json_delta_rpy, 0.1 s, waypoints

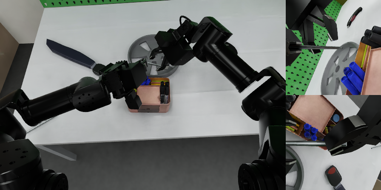R 497 -41 182, -15 62 -77, 89 42 17, 57. L 463 9 238, 78 -46 -42, 26 85 -45, 7. Camera -1 -1 857, 46 2 -89, -3 -100 -4

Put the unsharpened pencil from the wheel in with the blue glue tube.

{"right": {"position": {"x": -0.6, "y": -20.0, "z": 20.0}, "rotation": {"roll": 0.1, "pitch": -0.2, "yaw": -0.2}, "grip": 0.55}, "left": {"position": {"x": -1.9, "y": 2.1, "z": 6.0}, "rotation": {"roll": 0.1, "pitch": 0.0, "yaw": 0.1}, "grip": 0.00}}
